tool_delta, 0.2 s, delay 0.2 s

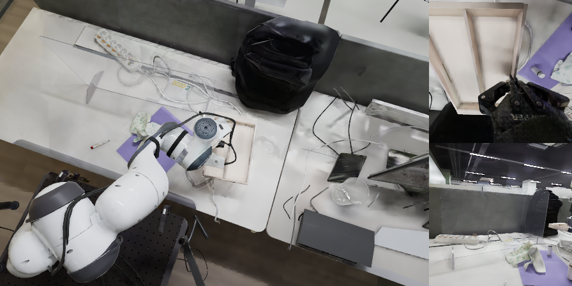R -25 1090 338, 1 99 15, -98 -2 18, 6. Camera 1243, 0 95 30, 100 0 0

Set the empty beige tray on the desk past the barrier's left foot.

R516585498503501505495
